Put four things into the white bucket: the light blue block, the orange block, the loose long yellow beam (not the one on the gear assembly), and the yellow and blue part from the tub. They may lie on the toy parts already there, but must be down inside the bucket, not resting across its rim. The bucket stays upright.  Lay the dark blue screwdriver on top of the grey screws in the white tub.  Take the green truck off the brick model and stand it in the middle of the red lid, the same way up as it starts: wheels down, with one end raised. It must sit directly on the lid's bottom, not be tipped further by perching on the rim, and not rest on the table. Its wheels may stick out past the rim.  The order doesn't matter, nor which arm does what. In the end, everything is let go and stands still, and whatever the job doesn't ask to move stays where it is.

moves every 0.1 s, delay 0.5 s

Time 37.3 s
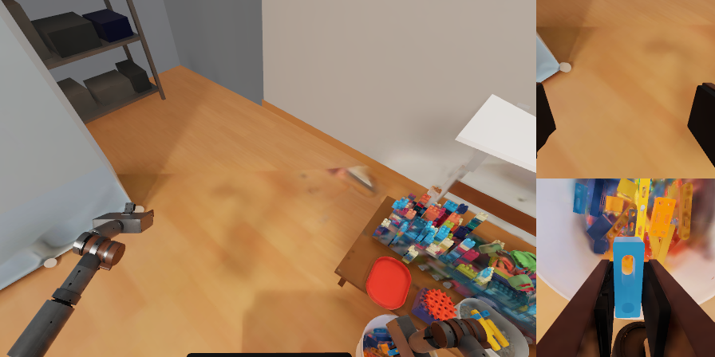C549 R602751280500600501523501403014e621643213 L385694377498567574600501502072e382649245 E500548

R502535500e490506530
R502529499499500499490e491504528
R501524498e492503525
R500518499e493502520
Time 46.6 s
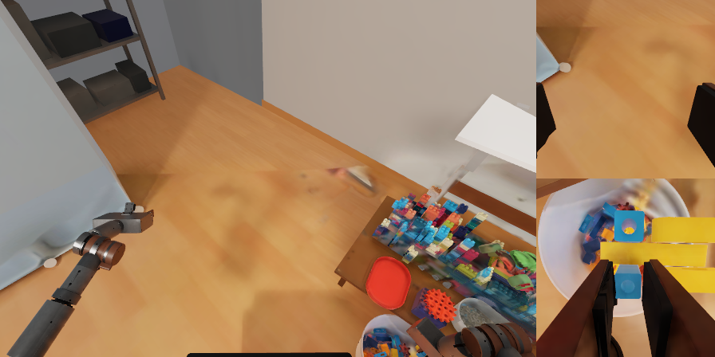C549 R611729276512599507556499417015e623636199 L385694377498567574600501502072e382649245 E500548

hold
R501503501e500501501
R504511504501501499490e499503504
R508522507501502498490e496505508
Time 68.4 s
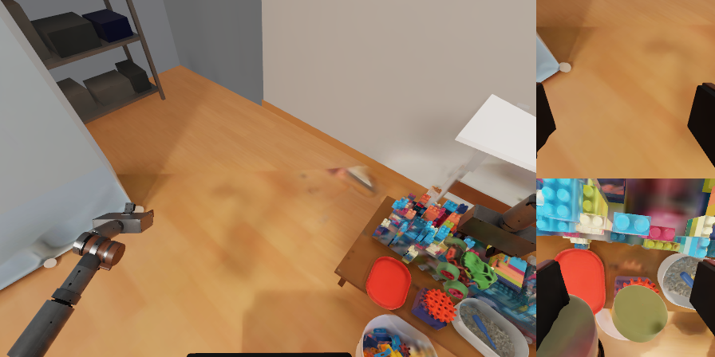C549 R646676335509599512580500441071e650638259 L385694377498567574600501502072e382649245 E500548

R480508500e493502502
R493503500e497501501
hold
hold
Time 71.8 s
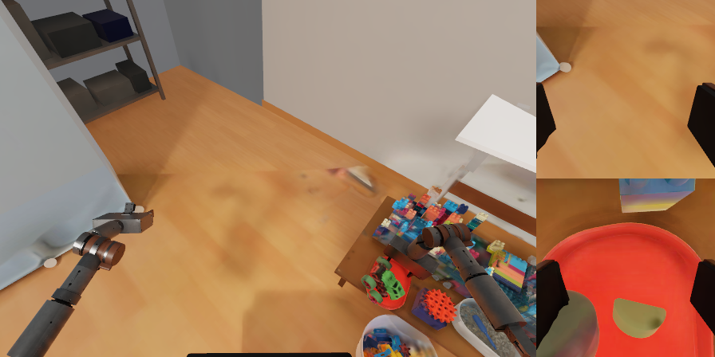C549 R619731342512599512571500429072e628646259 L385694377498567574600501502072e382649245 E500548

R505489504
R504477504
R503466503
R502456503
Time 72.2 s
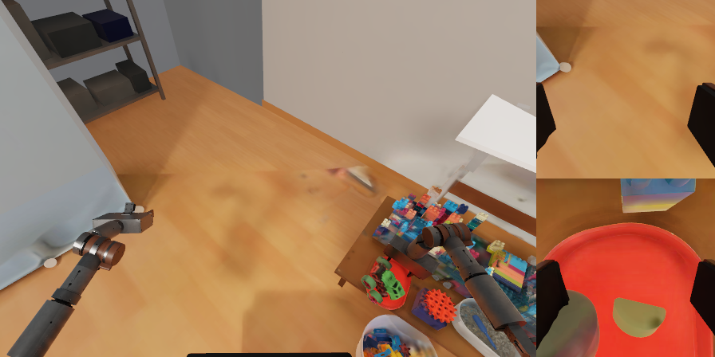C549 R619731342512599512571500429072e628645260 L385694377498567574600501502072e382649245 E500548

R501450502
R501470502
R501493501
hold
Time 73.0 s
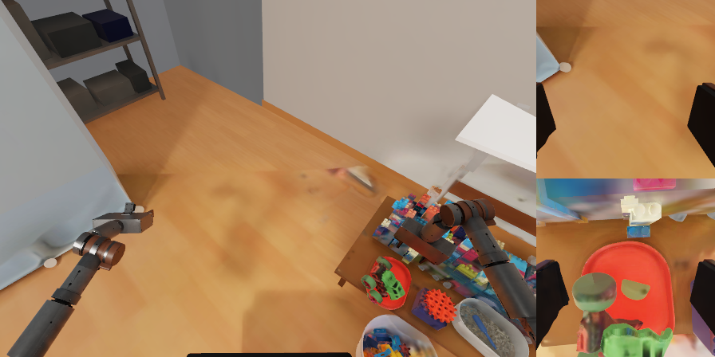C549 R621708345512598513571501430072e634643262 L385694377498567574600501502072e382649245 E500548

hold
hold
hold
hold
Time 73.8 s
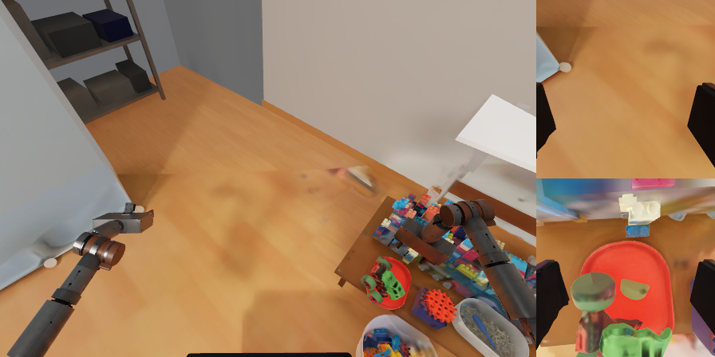C549 R621708345512598513571500430072e634643262 L385694377498567574600501502072e382649245 E500548

hold
hold
hold
hold
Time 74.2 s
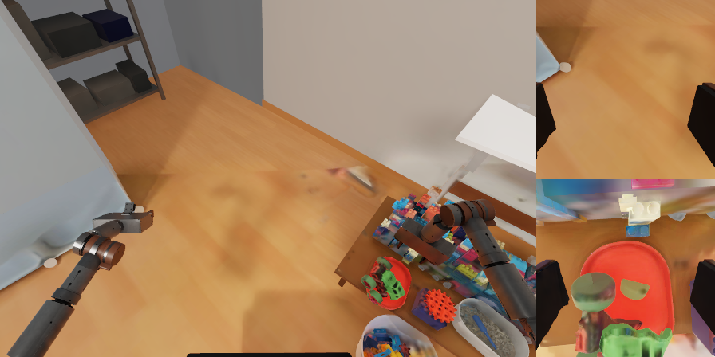C549 R621708345512598513571500430072e634643262 L385694377498567574600501502072e382649245 E500548

done
